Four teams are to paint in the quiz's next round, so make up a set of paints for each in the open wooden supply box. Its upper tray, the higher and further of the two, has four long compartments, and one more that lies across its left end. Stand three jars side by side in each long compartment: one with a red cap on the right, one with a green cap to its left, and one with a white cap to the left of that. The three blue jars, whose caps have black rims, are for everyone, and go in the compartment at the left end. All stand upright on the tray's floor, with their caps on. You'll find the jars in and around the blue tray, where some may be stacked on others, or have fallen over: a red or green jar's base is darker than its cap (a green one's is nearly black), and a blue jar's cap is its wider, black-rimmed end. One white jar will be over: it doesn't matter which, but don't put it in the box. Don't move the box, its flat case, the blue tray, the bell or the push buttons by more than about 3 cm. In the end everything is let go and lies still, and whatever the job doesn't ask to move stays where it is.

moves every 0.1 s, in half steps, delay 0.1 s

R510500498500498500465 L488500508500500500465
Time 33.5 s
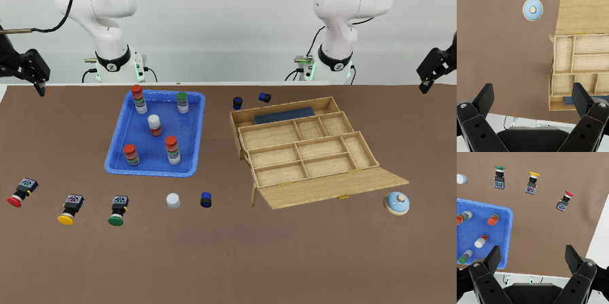C554 R398633378497600506401498486087e401579492 L614632385501600503401501483088e605580501

R520502496498496500465 L474502518498502500466
R544508491496492498466 L445506537496504500467
R564516485494490496482 L417512557494506500482
R586534480492484494500 L383524582490510502500
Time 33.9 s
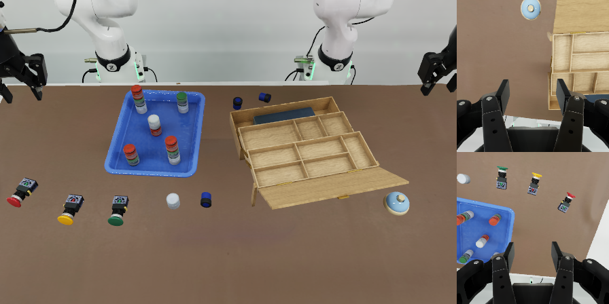C554 R401633378497600505401498484053e401579492 L612633386501600503401501485055e605580502

R602550478490480492500 L360534604486512502500
R608568478488474490500 L352550617484514502500
R608578480488472488500 L354562623482514502500
R602584482488468488500 L360576624480516502500
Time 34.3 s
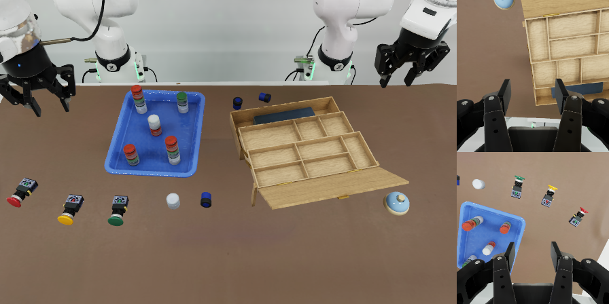C554 R415640374499600500404499474052e403579492 L592637396500600499400500493053e602579515

R596586486486466486500 L366584620480516502500
R592590486486464486500 L370592616478516504500
R590592488484462486500 L374596612478518504500
R588594488484462486500 L376598608478518504500
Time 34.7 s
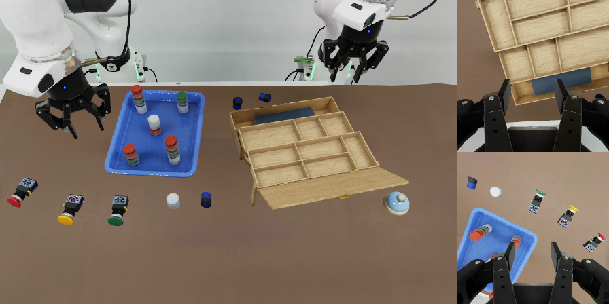C554 R430653371504600493409501458052e404579492 L570649411499600492400499504053e601580532

R586596488484462486500 L380600606478518504500
R584598487486462486500 L382600604478518504500
R584598487486462486500 L384600602478518504500
R582600485486464486500 L386602598478518504500
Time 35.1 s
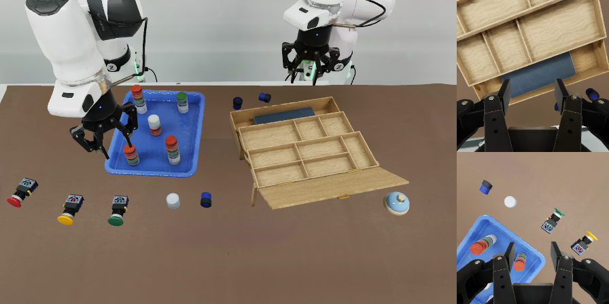C554 R442667368512599487419502442052e406580490 L550664425496599483401499515053e602583543

R582600485486464488500 L388602596480516504500
R580602485486466488500 L388604594480516504500
R580602485486468488500 L390604590482516504500
R576596485488472488500 L394602584484514504500
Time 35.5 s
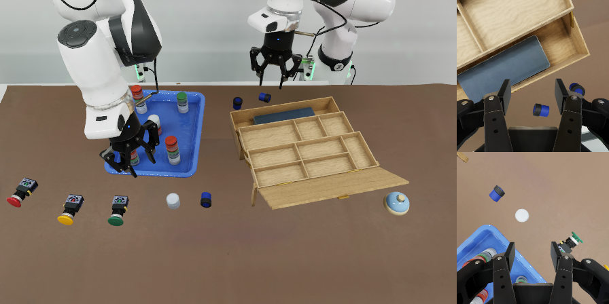C554 R454682366519597483430502428052e408582485 L532680438493596475403500526053e603585547

R570590485488474490500 L399600576488512506500
R558574485490480492500 L411588564494510506500
R550562487492484492500 L421576553496508506500
R536542491496488494500 L443554537
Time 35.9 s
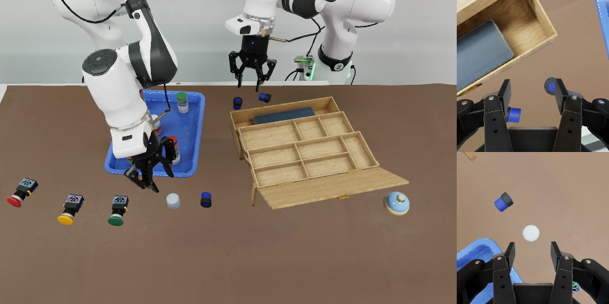C554 R464696364525595481439500421052e411585477 L518694449490594468405501533053e599584546

R526526492496492494500 L462538523
R518510492496494496500 L480520508
R514500492498496496500 L490508500
R512498494498496496500 L494502496
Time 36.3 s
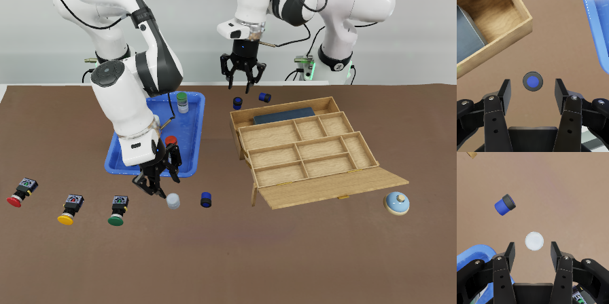C554 R467701364526595481442499419052e412587474 L512700453488594469406499534053e596583541

R510496494 L494498496
R510496494 L494498496
R510496494 L494498496
R510498494 L496500498
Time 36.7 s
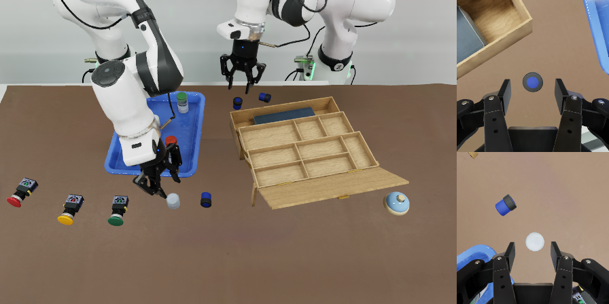C554 R467700364526595481443499418052e412587474 L512700453488594469406499534053e596583541

R506498494 L496500498
R502500494
R500502496
R498502496
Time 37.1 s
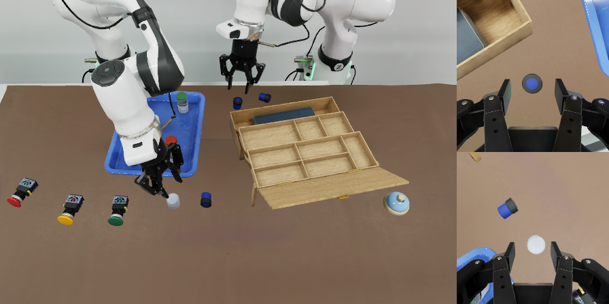C554 R468700364528594481443500418052e412587474 L512700453488594467406500534053e596583541

hold
hold
hold
hold
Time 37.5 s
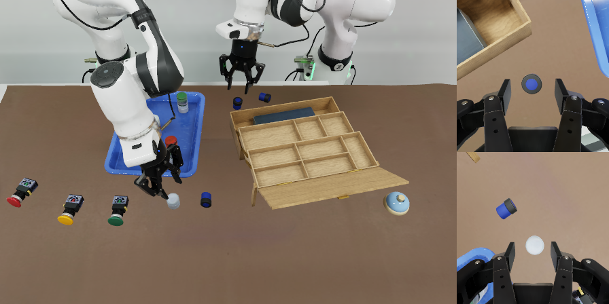C554 R468700363528594481443500418052e412587473 L511700453488594468406500534053e595583541

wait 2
R500522500 L502520500
R498542498 L504542498
R498560498 L504560498
R498570498 L506572500
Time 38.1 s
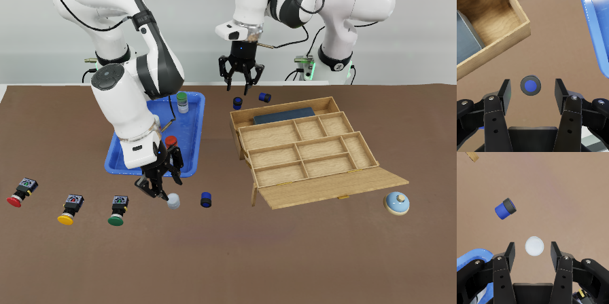C554 R468702363528594481443500418052e412588472 L511702452488594467406500534053e594583539

R498560502 L508564502
R498546504 L508552504
R498524506 L508532502
R498508506 L510516502
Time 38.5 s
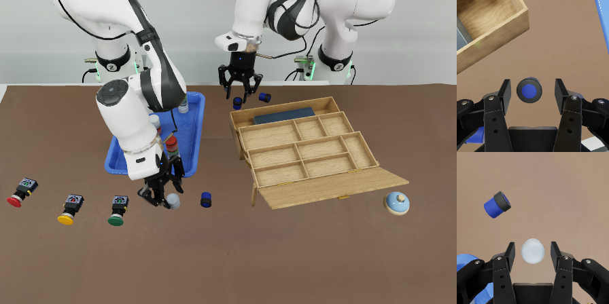C554 R468712362528594481443500418052e413591467 L510710452488594468406499534053e589582533

R498498506 L512508502
R498496506 L512502502
R496496506 L512502500
R496498506 L512502500
R496498506 L512502500
R496498506 L510502500
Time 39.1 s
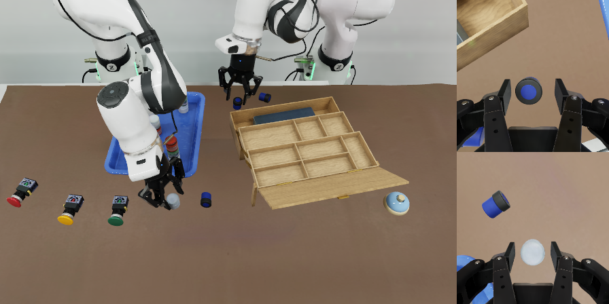C554 R468712362528594481443500418052e414592467 L511712453488594469406499534053e588582531

R498498508 L508500500
R498498508 L504496500
R498496506 L504494498
R498496506 L502494498
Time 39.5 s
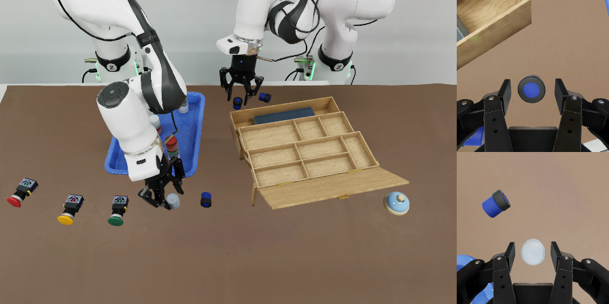C554 R468713362528594481443500418052e414592467 L511713453488594469406499534053e588582531

R498494504 L502494498
R498496502 L502494498
L502496500
hold
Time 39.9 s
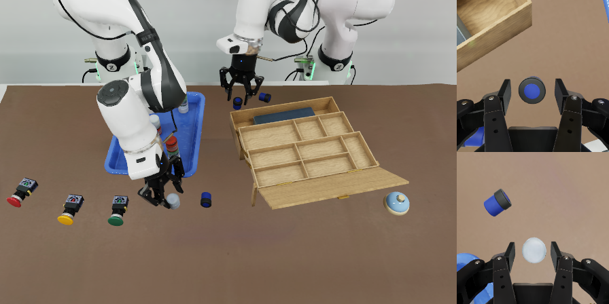C554 R468712363528594480443500418052e413591467 L511712452488594468406499534053e588582532

hold
hold
hold
hold
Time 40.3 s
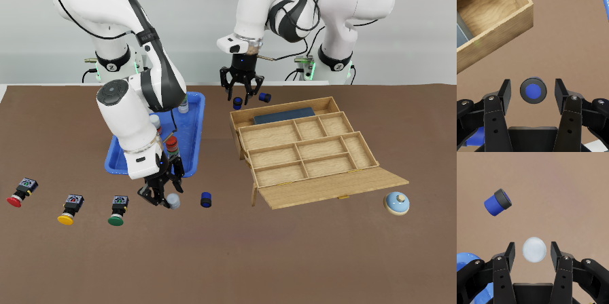C554 R468712363528594480443500418052e413591468 L512712452488594467406500534053e588582532

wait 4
R500502500500500500467 L500500500502500500467
R500502500500500500467 L500500500500500500467
R500502500500500500467 L500500500500500500468
R500502500500500500484 L500500500500500500484
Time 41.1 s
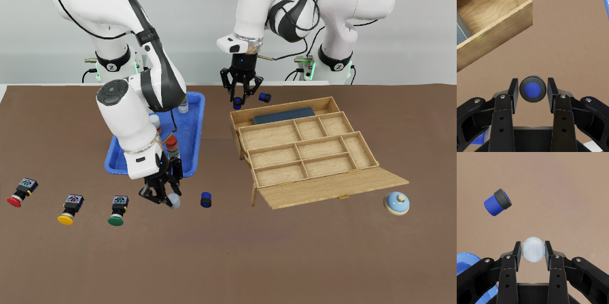C554 R468712363528594480443500418034e413591468 L512712453488594467406500534033e588582533

R500502500500500500488 L500500500500500500490
R500502500500500500488 L500500500500500500490
R500502500500500500488 L500500500500500500490
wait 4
R500490500 L500484500
R500478500 L500470500
R506452502 L506436492
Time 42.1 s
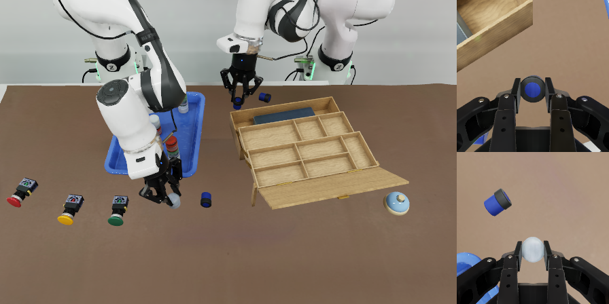C554 R468712363528594480443500418032e413591468 L512712453488594468406500534030e589582533

R512426504 L510406484
R538398513 L535378461
R562382519 L559364439
R590384528 L587372420
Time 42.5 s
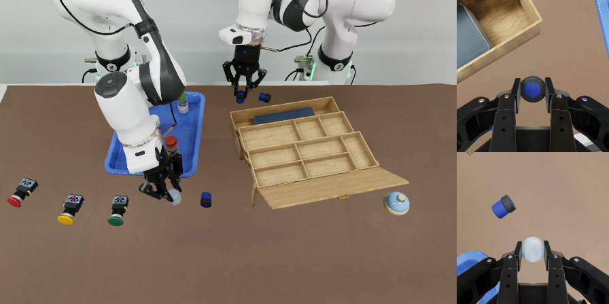C554 R470704363529594481444500417032e413589471 L515700450489594468405500532030e596583539

R603394534 L606388406
R611412534 L616414400502502500490
R613424532 L620434396
R613434530 L622450388
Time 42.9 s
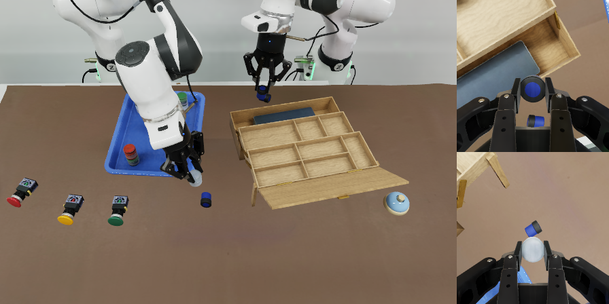C554 R485690369530593481445501417032e415586478 L531683436489594466405500532030e605585547

R616440528500502504490 L626458378
R618444526 L632468372
R620450526 L636474368500502496490
R624458522 L636486364
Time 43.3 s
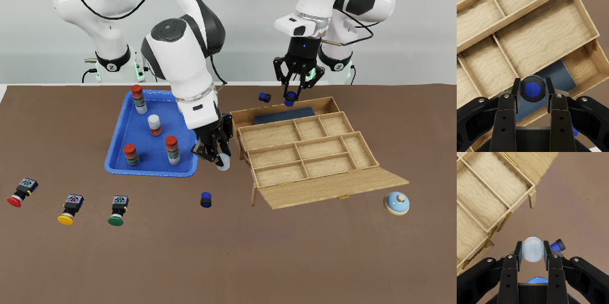C554 R503682376531593482446501416032e418586480 L549675421487593466405498531030e606584546

R630468520500502504490 L637498360504502494490
R634480516 L637510356504504494490
R638488514 L637518350504504494490
R632496508 L631528354504504494490
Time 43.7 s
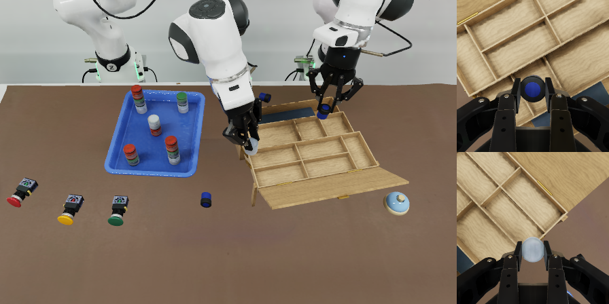C554 R521676383531594482447502415032e423587479 L569671405487593466405498530030e606582539

R626502506498504504490 L625534358504502494490
R606508500498504504490 L608538374502502492490
R590510496498504504490 L594540388502504492490
R564510489498506504490 L572538411500504492490
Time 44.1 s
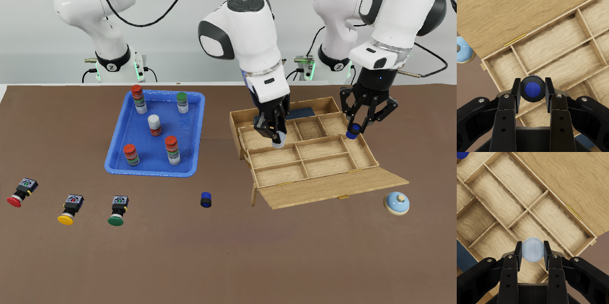C554 R536676388531594483447502415032e429591476 L583672392487593467404497529030e606579526

R546508485496506504490 L557534429500504494490
R530502483496506504490 L541528449498504494490
R518500482496506504490 L533522461498504494490
R512496482496506504490 L529518469498504494490
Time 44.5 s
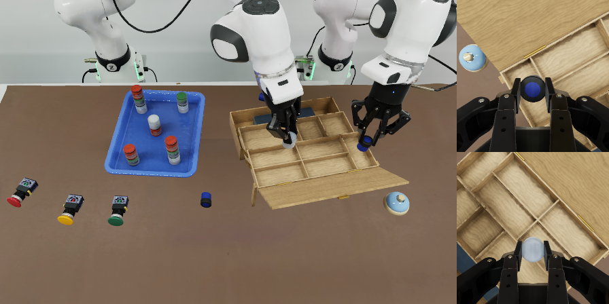C554 R543678389531594484448502415032e433594473 L590675384488594468405498530030e605579517

R510496482496506504490 L527518470498504494490
R510498484496506504490 L526518472498502494490
R510498484496506504490 L526520472
R510500486498506504490 L524520474
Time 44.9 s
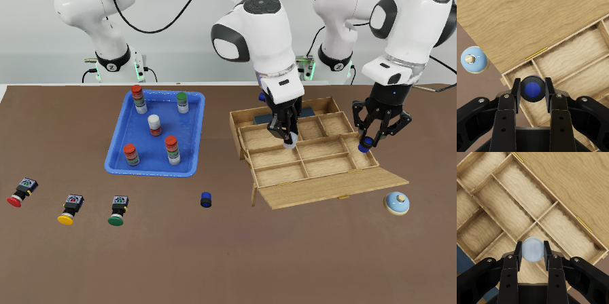C554 R544677388530594483447501415032e433595473 L591675383488594467405498530030e605579516

R508502490 L518516480
R506502492 L508510486
R502502494 L500502494
L496496500
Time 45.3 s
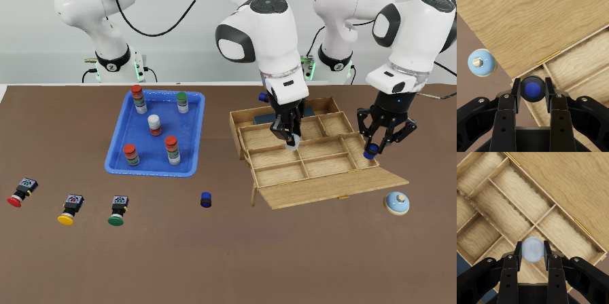C554 R545678387529594482445500416032e435596472 L594678380490594467405500531030e605579512

R496498500 L496494504
R496498504 L498494506
R496498504 L500496508
R496498504 L502496508
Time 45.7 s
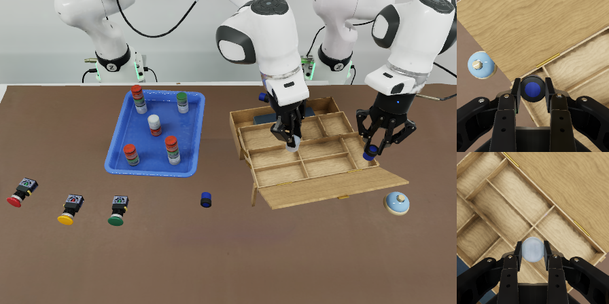C554 R545678386528594482445500417032e435597471 L593678379490594467405501531030e605579512

R496498504 L502496508
R496498504 L500496508
R496498504 L500496508
R496498504 L500496508
R496498504 L500498508
R496498504 L500502508
R496498504 L500504510
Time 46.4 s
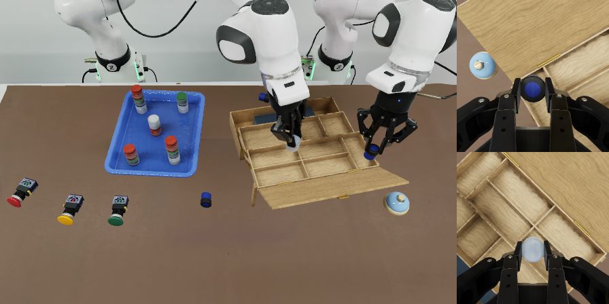C554 R545678386528594482445500416032e435597472 L593677379490594466405501531030e605579512

R496498502 L500504508
R496498502 L500502506
R496498502
R496498502
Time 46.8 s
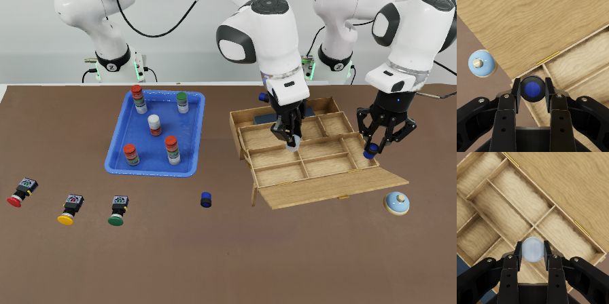C554 R545678387528594482445500416032e435597472 L593677380490594467405501531030e605579513

R496500502
R496502502
R498502502
hold
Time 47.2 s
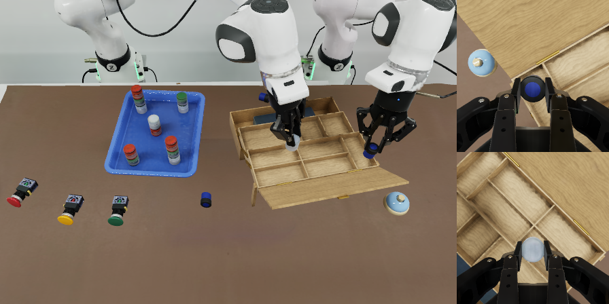C554 R545677387528594481445500416032e435596472 L593677380490594467405500531030e605579513

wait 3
R500520498 L500522498
R500540498 L500542498
R502556496 L500560498
R504566494 L500570492
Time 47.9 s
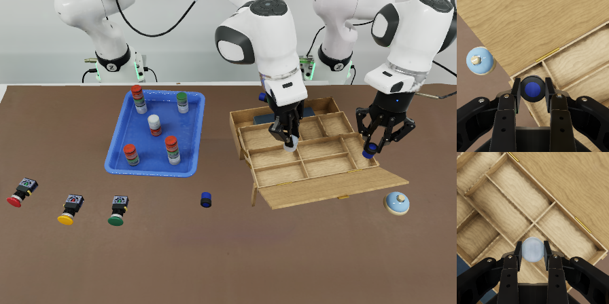C554 R544679387528594482445500416032e435596472 L593678381490594468405500531030e605579513

R508558492 L498566486
R512548490 L496556482
R516532488 L494538480
R516520488 L492524480
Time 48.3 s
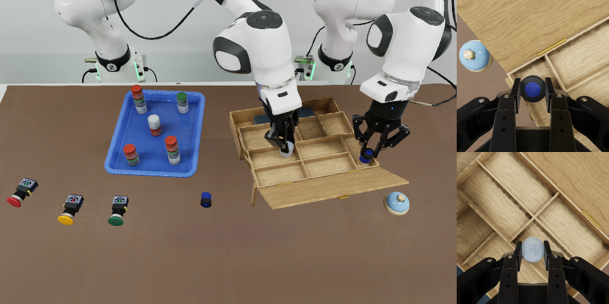C554 R543687388527595482445500416032e435597471 L594687383491594468405501530030e605579510

R516512486 L492514482
R516510486 L492510482
R516510486 L492510486
R516510486 L492510488
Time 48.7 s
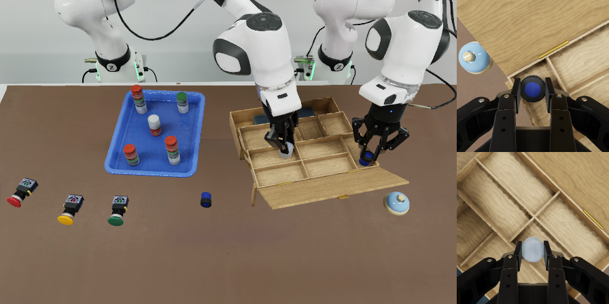C554 R543688388527595482445500416032e435597471 L594688381491594467405501530030e605579509

R516510488 L494506492
R514510490 L496502494
R512504492 L498496496
R510500494 L500496498
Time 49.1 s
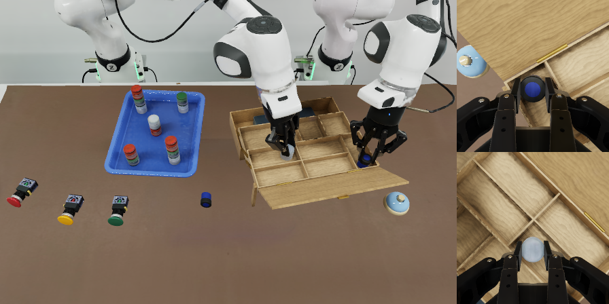C554 R544689387528594481445500416032e436598470 L593689380490594467405501531030e604579507

R508496496 L502496498
R504498500 L502498498
hold
R498498504
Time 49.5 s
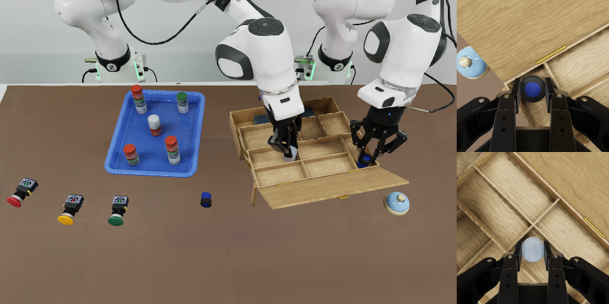C554 R545689386529594481445500416032e437599470 L593689380490594467405501531030e604579507

R496498504
R496498504
R496500504
R496498504
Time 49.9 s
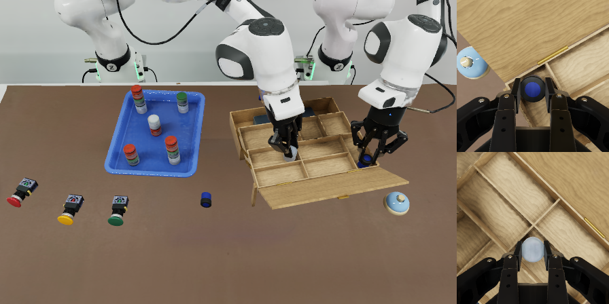C554 R545689386529594481445500416032e437599469 L593689380490594467405501531030e604579507

R496498502
hold
hold
R498498502500500500514 L500498502502500500514
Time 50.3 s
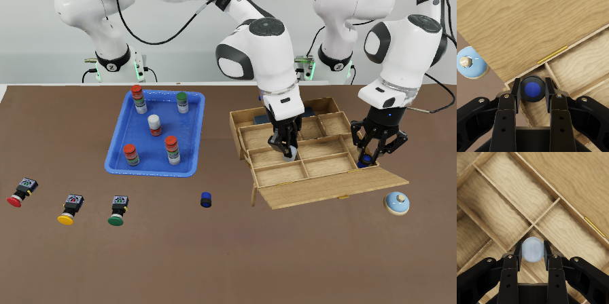C554 R545689386528594481445500416032e437599469 L593689380490594467405501531030e604579507

R498498502500500500509 L500498500502500500511
R498498502500500500509 L500498500500500500511
hold
hold
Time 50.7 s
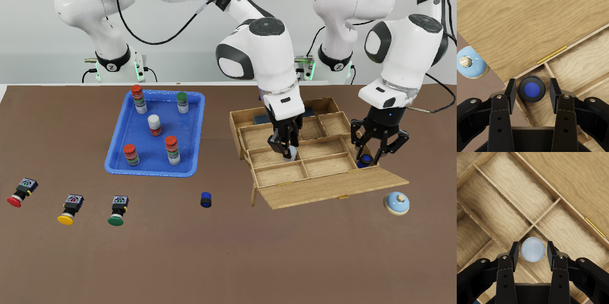C554 R545689386528594481445500416042e437599470 L593689380490594467405500531041e604579507

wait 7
R496488502 L500486502
R498476502 L500472502
R484452502500498500500 L482444504500502500500
R472432504 L462420507500506500500
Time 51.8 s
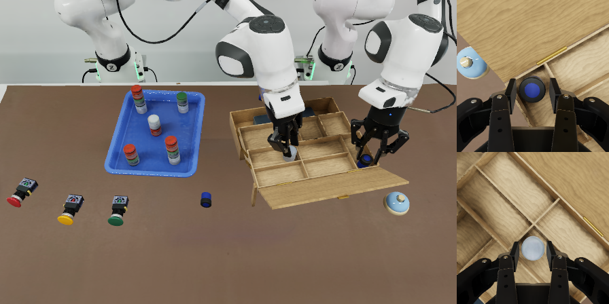C554 R545687387528594481445500416041e436598470 L593688380490594467405500531041e604579507

R432430507500492498512 L412412518500512500512
R396438512500488496512 L371414528500518500512
R362462520500482494511 L341436535500522498511
R341484527500478492500 L329454537500524498500
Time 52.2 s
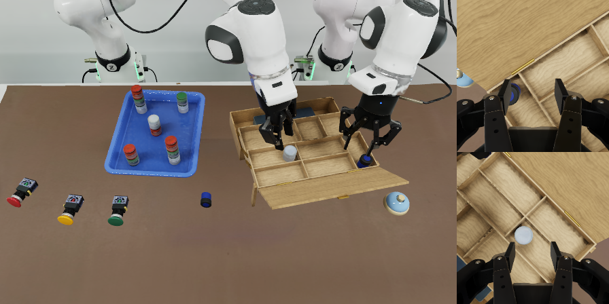C554 R537677385529594481447499416052e430593474 L580678380486594468408499539053e604579511

R335498531498476490500 L329474535502526498500
R335508533496476490500 L333484531502528496500
R339514533494476488500 L336492525502530496500
R341516531494476488500 L334498519502530498500
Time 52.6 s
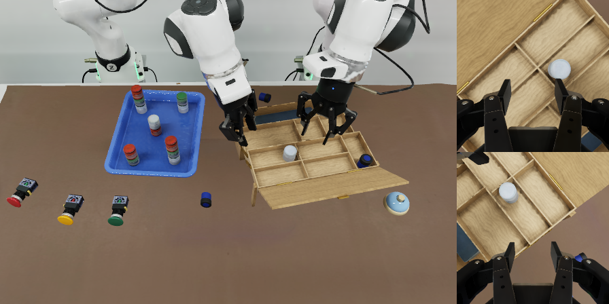C554 R513676388533593485456502410053e419584484 L554674386481593470415500553053e602579512

R343518527492476488500 L330506515502532498500
R344518523492476488500 L328512513502532498500
R346518519492478488500 L326516511502534498500
R346518519492478488500 L326518509502534496500
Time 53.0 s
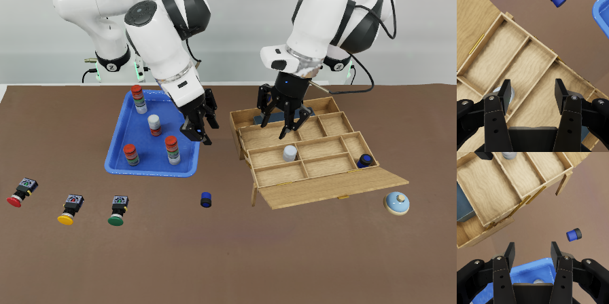C554 R493679391538592489466503406053e412580494 L531674391476593473424500566053e598579508

R350518521492478488500 L326518507500536496500
R352518521494476486500 L326520505500536496500
R354518521494478486500 L326522505500534496500
R356520519494478486500 L326524505500532496500
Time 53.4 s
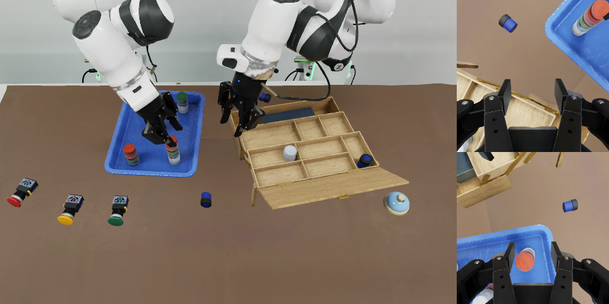C554 R467685393542590493479502402053e406578501 L502677395471593479440499580053e591582497

R368518518492482486500 L336524503500528496500
R380518516492484486500 L346524501500522496500
R402514512492488488500 L370520496500516496500
R422510509494490490500 L390516494500510496500
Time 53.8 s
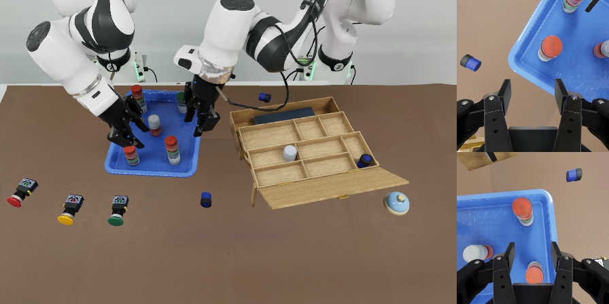C554 R445690396546589496488502401053e402577504 L478681399468593484454500589053e583588486

R448502505494492490500 L422508489500506498500
R468498501494494490500 L446502487
R484492500494496492500 L472498486
R494492498492498492500 L490494486
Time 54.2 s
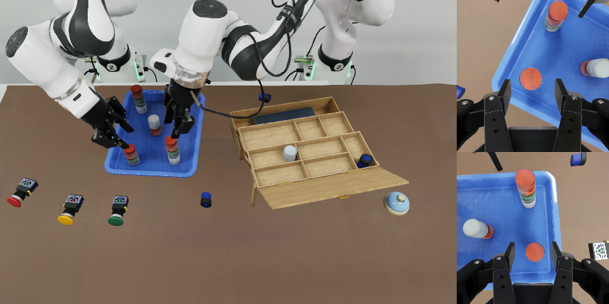C554 R436692397547588498491503400053e401577504 L465684400467593486459499591053e577593479

R500490496492498492500 L498492488
R500490496492498492500 L500490490500496496500
R500488494492500492500 L502492490500496496500
R500488494494500492500 L500492490498496496500
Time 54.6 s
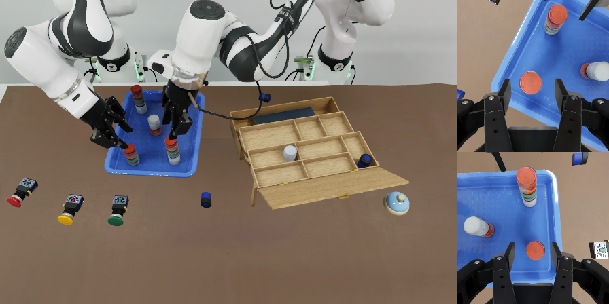C554 R436692398547588498492503400053e401577504 L464684399467593486459499591053e576593478

R498490496494500494500 L500494492
R498492498 L498498494
R500496500
L502502496
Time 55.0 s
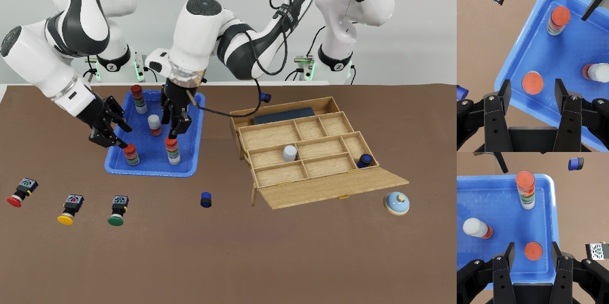C554 R436691397550587496492500400053e400577505 L464683398469594485458500591053e576594478

L502502498
hold
R500502496
R500502496
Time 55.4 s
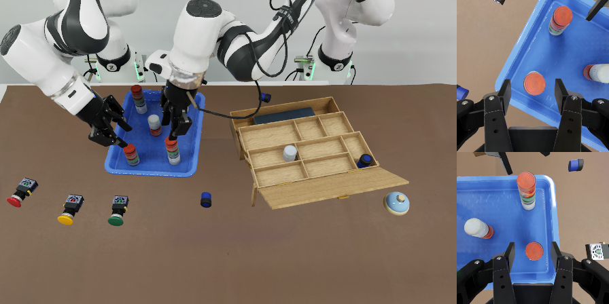C554 R436691397550586496492500400053e400577505 L464683398469594485457500590053e576594478

R500502496
R500502496
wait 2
R502524498 L502520500
R502544500 L502540500
R502562500 L502558500
R502574498 L500568500
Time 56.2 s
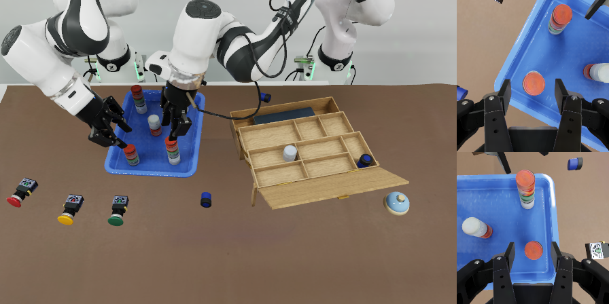C554 R435692397550586495491499400053e400577505 L464685398470594486458500591053e575594477

R504566494 L500560498
R506554492 L500548498
R506536490 L502528498
R506522490 L504514498
